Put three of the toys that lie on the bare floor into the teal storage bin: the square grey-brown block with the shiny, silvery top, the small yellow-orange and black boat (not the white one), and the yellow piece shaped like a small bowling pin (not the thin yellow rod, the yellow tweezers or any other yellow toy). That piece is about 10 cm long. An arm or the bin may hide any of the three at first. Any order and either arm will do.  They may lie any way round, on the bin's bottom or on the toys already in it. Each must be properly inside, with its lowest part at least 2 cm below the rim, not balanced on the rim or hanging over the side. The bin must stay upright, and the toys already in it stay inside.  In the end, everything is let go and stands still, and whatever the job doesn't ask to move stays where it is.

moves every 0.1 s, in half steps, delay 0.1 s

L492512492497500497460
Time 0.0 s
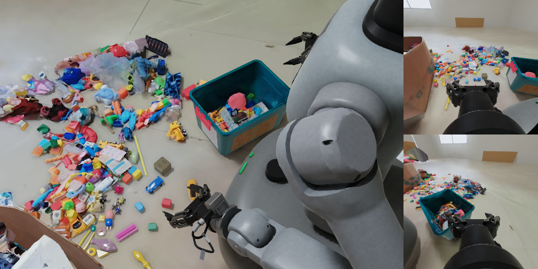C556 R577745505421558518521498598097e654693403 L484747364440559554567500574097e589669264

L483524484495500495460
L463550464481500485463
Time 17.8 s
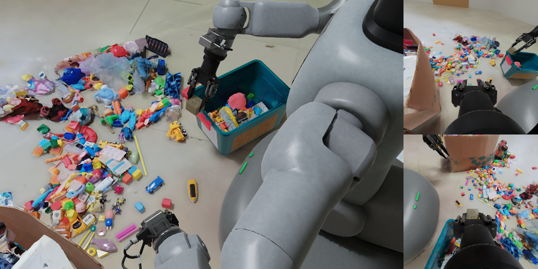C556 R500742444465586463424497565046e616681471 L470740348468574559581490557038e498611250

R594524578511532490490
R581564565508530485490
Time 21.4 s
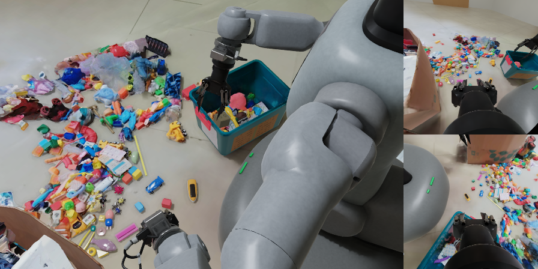C556 R507749435479591464408494539064e612689462 L470740348468574559581490557038e498611250

R449546372507448487500e358492490
R452566385504452491500
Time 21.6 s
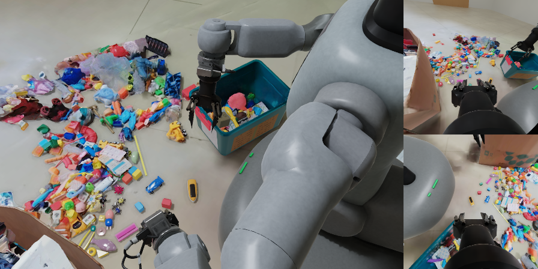C556 R502752423490593464402498521064e598689462 L470740348468574559581490557038e498611250

R471600415501458494500
R476616439500464500500e427496470
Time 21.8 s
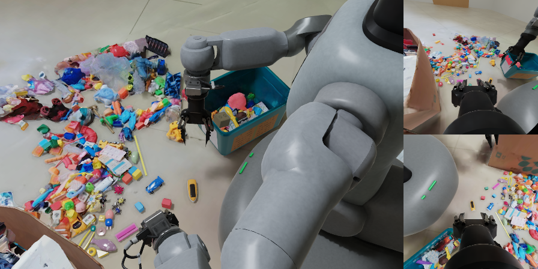C556 R497759413498593464400500504064e587688459 L470740348468574559581490557038e498611250

R493614471500478498500e452492486
R503602495503488497500
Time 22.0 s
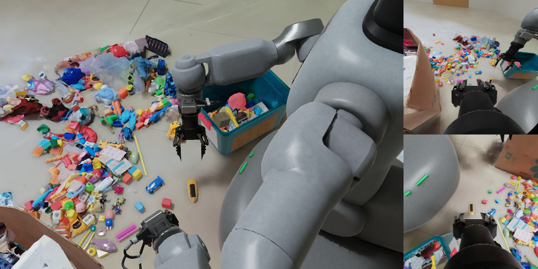C556 R495770407501593463400499493064e581688456 L470740348468574559581490557038e498611250

R505572503
R504548501
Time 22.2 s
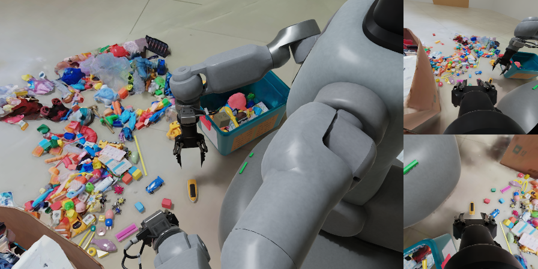C556 R495779407503593464401500490064e578688455 L470740348468574559581490557038e498611250

R500524500e490492508
R502510500e493490513
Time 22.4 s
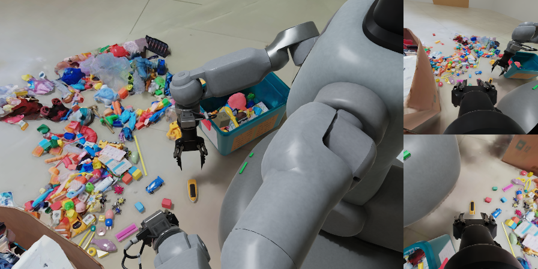C556 R495783406504593463401500490064e577689454 L470740348468574559581490557038e498611250

R500502508
R501502506
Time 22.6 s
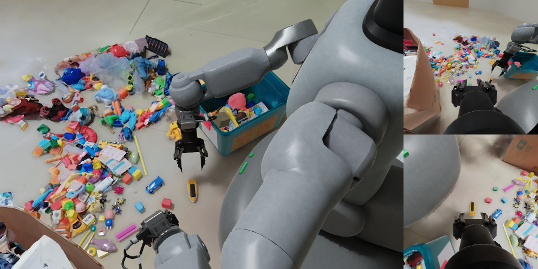C556 R495783406504593464401500490064e577688455 L470740348468574559581490557038e498611250

hold
hold
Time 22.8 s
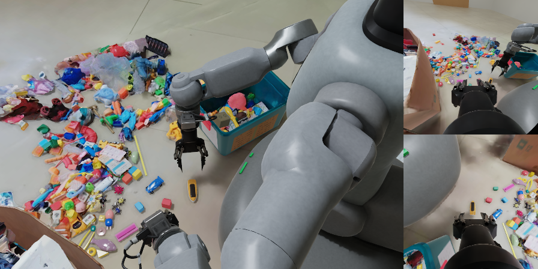C556 R495783407504593464401500490064e576688455 L470740348468574559581490557038e498611250

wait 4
R499518494
R499534485
R502556474
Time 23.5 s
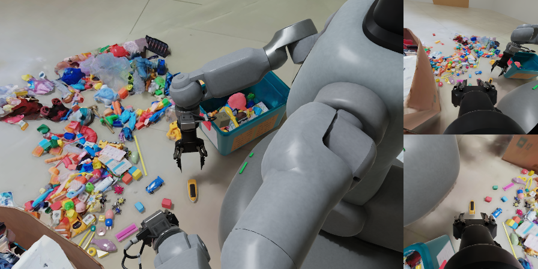C556 R495785407503593464400500490064e576688454 L470740348468574559581490557038e498611250

R506570466
R508568469e482508471
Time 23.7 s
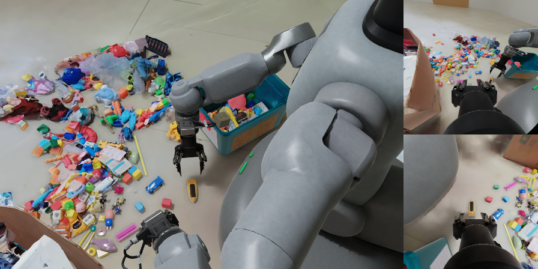C556 R494791405503593464400499490064e575689451 L470740348468574559581490557038e498611250

R509556473e483504475
R506538483502500500486
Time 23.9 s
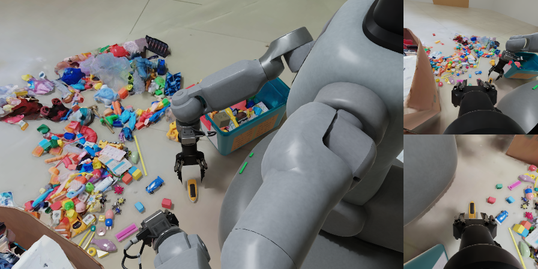C556 R495797402503593464400500490064e573690448 L470740348468574559581490557038e498611250

R503524486500500500486
R505516489500500498460
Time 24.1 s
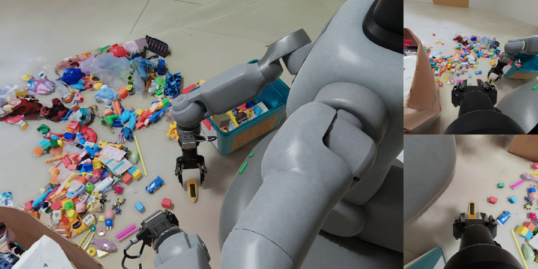C556 R495801401503593465400499491057e572690447 L470740348468574559581490557038e498611250

R502508492500500500460
R501502494500498500460
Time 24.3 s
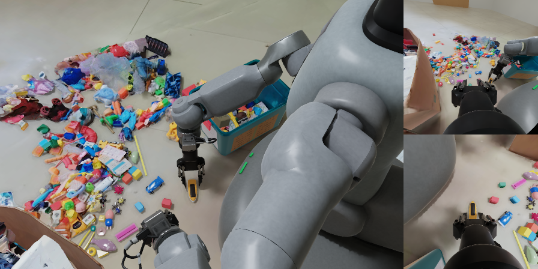C556 R495802400503593465400500491043e571690446 L470740348468574559581490557038e498611250

R503502495500498500472
R503502495500498500472
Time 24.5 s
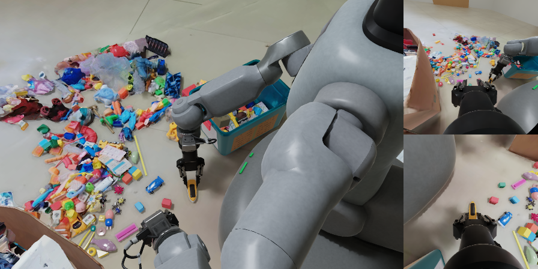C556 R495802400503593465400500491030e571690446 L470740348468574559581490557038e498611250

R503502497500500500472
R503502497
R503502497
R503502497
R503502497
R503502497
R503486497
R503468497
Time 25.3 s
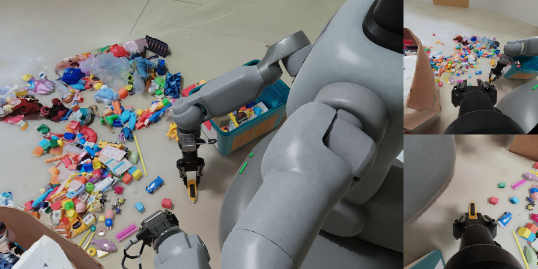C556 R495802400503594465400500491030e572690446 L470740348468574559581490557038e498611250

R500430500
R494400501
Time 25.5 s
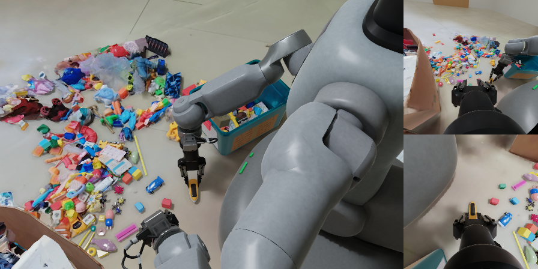C556 R497798399504594465400501491030e573690448 L470740348468574559581490557038e498611250

R492374506
R498362510499498506490
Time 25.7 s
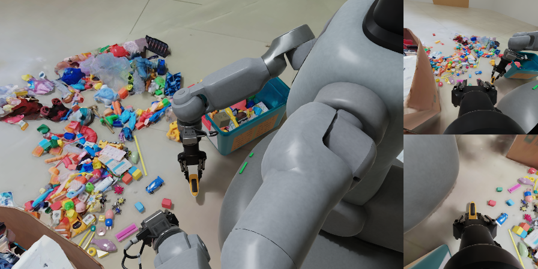C556 R497788400504594465400501491030e575689452 L470740348468574559581490557038e498611250

R512362528498498510490e538456583
R523368543499500512490e550448590
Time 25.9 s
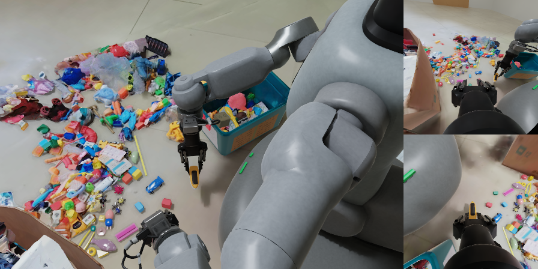C556 R497775400503593464400499491030e578686458 L470740348468574559581490557038e498611250

R549392571504502509490
R564406577502504509490
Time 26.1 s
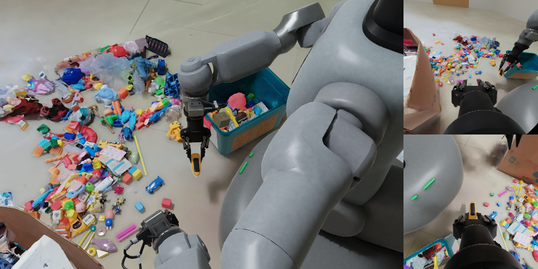C556 R500763405499593464400496491030e584681467 L470740348468574559581490557038e498611250

R572428595503508505490
R580446604504510499490e594432570
